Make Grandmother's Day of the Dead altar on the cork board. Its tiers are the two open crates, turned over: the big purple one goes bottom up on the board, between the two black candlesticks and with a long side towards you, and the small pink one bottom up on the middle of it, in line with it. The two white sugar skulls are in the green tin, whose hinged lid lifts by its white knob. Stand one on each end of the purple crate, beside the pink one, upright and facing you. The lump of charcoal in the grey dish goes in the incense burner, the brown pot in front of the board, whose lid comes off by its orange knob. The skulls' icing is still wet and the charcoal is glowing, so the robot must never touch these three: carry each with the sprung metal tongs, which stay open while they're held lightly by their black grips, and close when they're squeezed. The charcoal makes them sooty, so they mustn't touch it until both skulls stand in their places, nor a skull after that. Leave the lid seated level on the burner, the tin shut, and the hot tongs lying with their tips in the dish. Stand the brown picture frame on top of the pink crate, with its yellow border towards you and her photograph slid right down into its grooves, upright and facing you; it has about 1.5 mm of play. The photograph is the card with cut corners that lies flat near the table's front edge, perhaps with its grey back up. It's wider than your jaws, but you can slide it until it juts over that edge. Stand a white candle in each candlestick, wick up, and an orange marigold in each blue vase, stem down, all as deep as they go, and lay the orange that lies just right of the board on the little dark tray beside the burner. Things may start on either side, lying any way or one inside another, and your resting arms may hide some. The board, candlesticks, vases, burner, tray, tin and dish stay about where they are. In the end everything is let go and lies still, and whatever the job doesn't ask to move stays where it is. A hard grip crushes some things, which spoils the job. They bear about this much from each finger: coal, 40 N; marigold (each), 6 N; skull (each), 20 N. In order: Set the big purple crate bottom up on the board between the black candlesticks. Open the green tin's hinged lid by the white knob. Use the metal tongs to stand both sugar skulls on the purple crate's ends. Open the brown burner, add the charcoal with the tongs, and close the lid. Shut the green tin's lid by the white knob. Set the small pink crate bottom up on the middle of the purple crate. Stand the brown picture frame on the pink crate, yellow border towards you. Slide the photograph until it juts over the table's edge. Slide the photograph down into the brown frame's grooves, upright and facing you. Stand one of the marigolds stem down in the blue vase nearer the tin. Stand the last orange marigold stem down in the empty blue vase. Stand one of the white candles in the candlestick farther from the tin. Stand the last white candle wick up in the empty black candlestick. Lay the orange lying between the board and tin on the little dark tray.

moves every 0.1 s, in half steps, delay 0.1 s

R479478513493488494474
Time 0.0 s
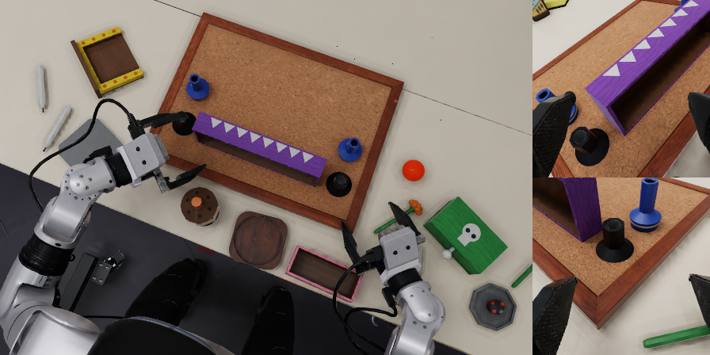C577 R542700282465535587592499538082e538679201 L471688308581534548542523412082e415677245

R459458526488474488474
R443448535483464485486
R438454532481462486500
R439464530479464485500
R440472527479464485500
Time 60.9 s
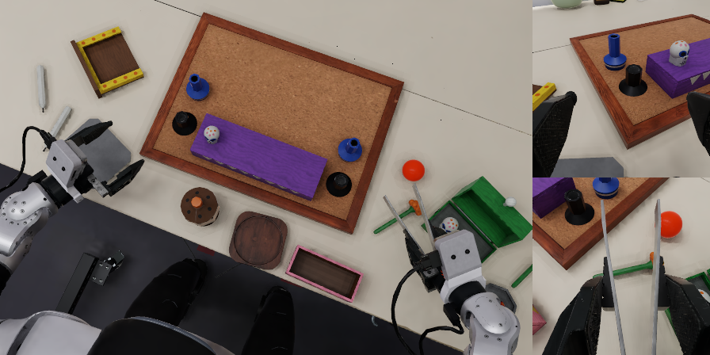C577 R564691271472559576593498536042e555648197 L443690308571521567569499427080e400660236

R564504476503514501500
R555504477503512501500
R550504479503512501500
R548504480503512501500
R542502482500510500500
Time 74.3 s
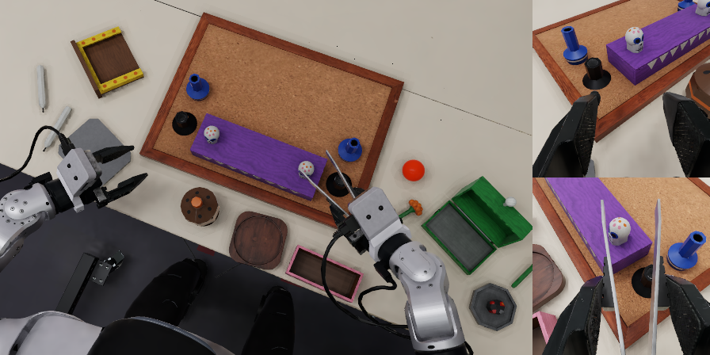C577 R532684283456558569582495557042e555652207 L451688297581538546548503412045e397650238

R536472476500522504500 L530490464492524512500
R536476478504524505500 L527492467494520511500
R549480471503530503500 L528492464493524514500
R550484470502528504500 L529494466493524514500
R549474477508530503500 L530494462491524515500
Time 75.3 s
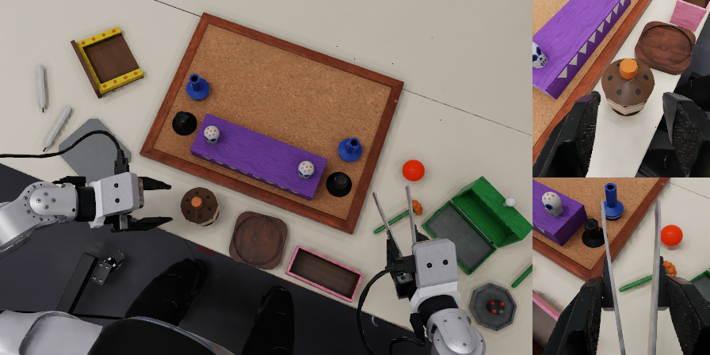C577 R553680268487559580598499517042e552640188 L463686282581558512515501401045e398638245

R568490456499546498500
R564496456499546498500
R561502455497546499500
R556508453496548502500
R554512452494548502500 L499498503
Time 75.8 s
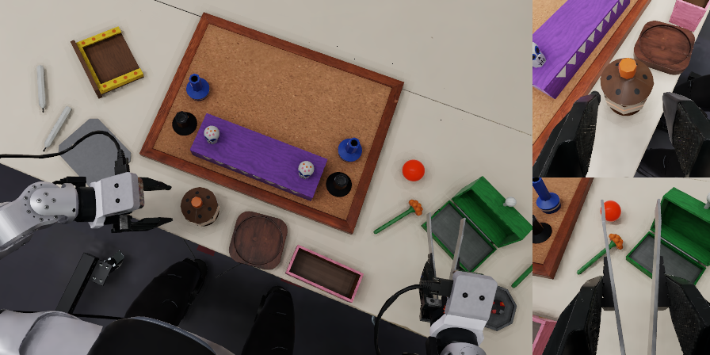C577 R567680258515559579598498482042e548645180 L463686282581558512515500401045e398638245

R550516453495548504500
R545518453497548503500
R541524453495548504500
R539526453494548502500
R535528455494548502500
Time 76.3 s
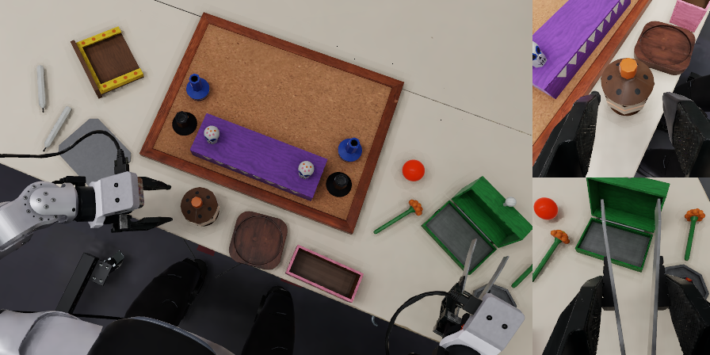C577 R577683249542561568586498449042e545649176 L463686282581558512515500401045e398638245

R530530457497548503500
R517522469497532503500e491526499
R513524473497528503500e492528501
R510528472495528504500
R509530470493528505500
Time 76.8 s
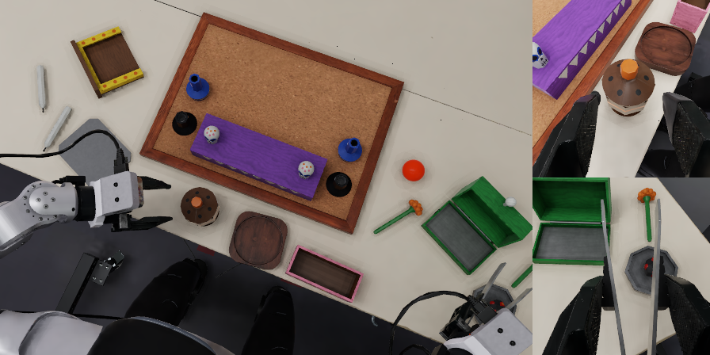C577 R583687242559562553568498427042e543654176 L463686282581557512515500401045e398638245

R505522481495518504500
R502520484497516503500
R502522484497516503500
R501522482497518503500
R501522482496518502500e492528506
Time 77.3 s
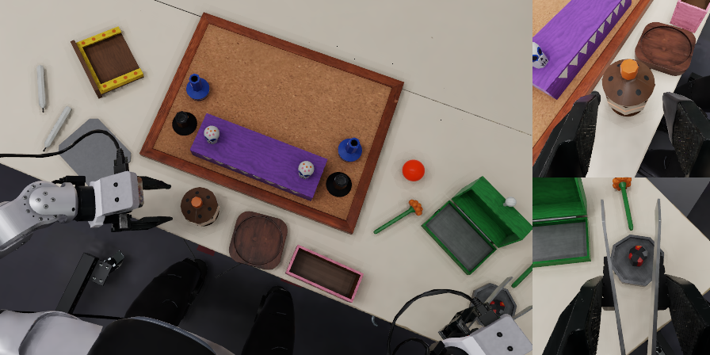C577 R584690239565563543557497418042e543657177 L463686282581557512515500401045e398638245

R499522483497518503500e490530506
R498520486496514502500
R499514487494506500500
R499510492
R500506494
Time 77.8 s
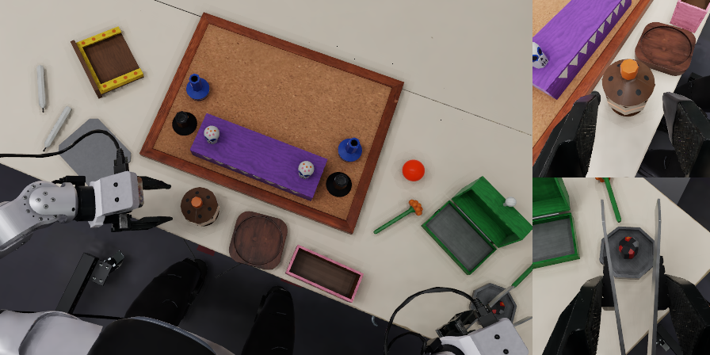C577 R584693237568564536549498413042e541662178 L463686282581557512515500401045e398638245

R500506494
R500506494
R500506496
R500506496
R501504497
hold
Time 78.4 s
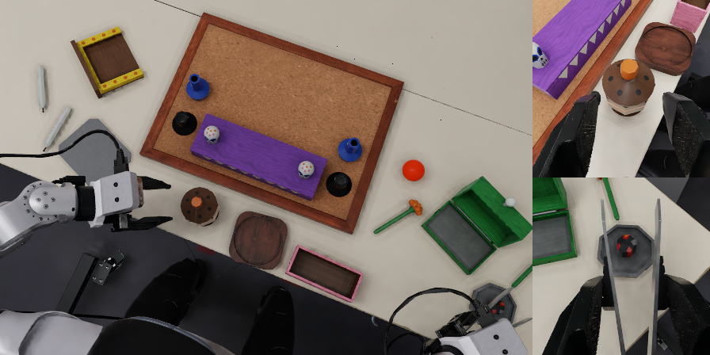C577 R584693236568564535548497413042e541662178 L463686282581557512515500401045e399638246

hold
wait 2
L518510501
L530518505498502501500
L536522502
L520524496491498499500
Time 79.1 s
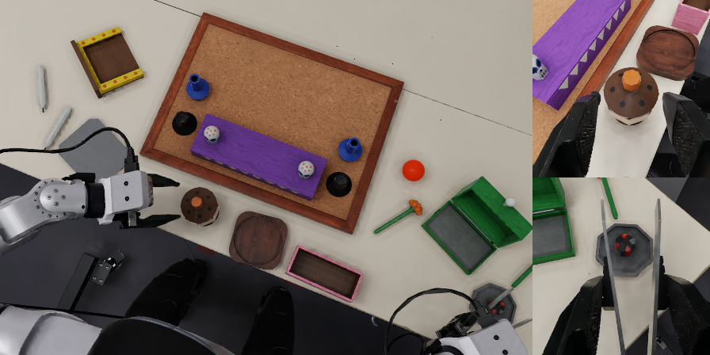C577 R584693236568565535548497412042e541661178 L467686284581557512512503401045e400638249

L511530491490496502500
L512524493494500502500
L516516498
L514514498
L513514499
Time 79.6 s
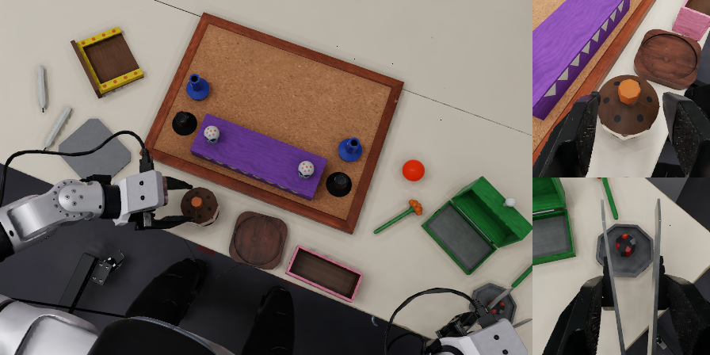C577 R584693236568565535548497413042e541661178 L471691283582557510514498401045e401644252

L513512501
L513510501
L509506501
L504502500
hold
